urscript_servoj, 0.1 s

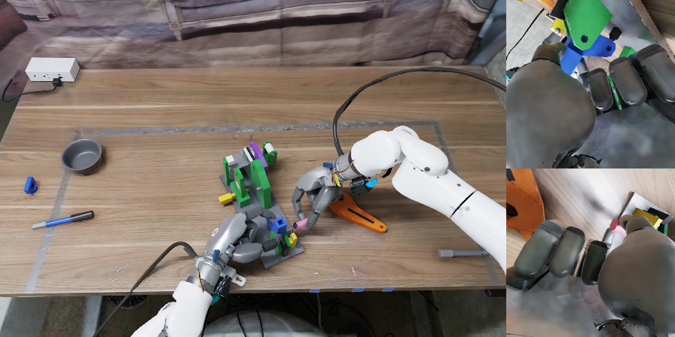R joints -20 -48 -51 -97 -13 -4 60, 453 -103 53, -58 12 -81, -80 -25 54, 12, tips -38 -151 233, -38 -174 233, -14 -141 137, 7 -140 130, 21 -146 122. L joints 72 25 29 -101 22 -12 16, 423 -34 76, 16 -88 -46, 98 18 -1, 21, tips -57 155 217, -58 185 218, -25 149 131, -6 151 126, 10 156 118. Camera 37 28 877, 57 -1 -82, -3 -100 0
servoj([-0.3479, -0.8436, -0.8860, -1.6900, -0.2219, -0.0770, 1.0474]) # right
rq_move(222) # right
set_thumb([-0.038, -0.151, 0.233]) # right
set_index([-0.038, -0.174, 0.233]) # right
set_middle([-0.014, -0.141, 0.137]) # right
set_ring([0.007, -0.140, 0.130]) # right
set_little([0.021, -0.146, 0.122]) # right
servoj([1.2617, 0.4434, 0.5115, -1.7589, 0.3923, -0.2144, 0.2827]) # left
rq_move(200) # left
set_thumb([-0.057, 0.155, 0.217]) # left
set_index([-0.058, 0.185, 0.218]) # left
set_middle([-0.025, 0.149, 0.131]) # left
set_ring([-0.006, 0.151, 0.126]) # left
set_little([0.010, 0.156, 0.118]) # left

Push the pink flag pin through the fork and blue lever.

servoj([-0.3376, -0.8460, -0.9109, -1.7072, -0.2123, -0.0981, 1.0334]) # right
rq_move(255) # right
set_thumb([-0.038, -0.150, 0.233]) # right
rq_move(255) # left
set_thumb([-0.057, 0.155, 0.218]) # left
